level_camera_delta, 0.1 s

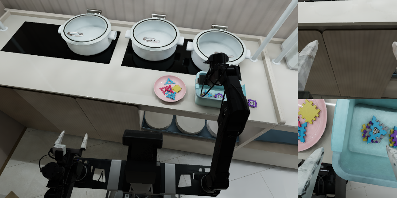R 299 729 545, -2 88 47, 100 4 -3, 85. L -336 782 281, 8 6 100, 99 6 -9, 99. Camera 894, 1 85 52, 100 -1 0

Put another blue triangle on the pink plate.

R548518493497507499515
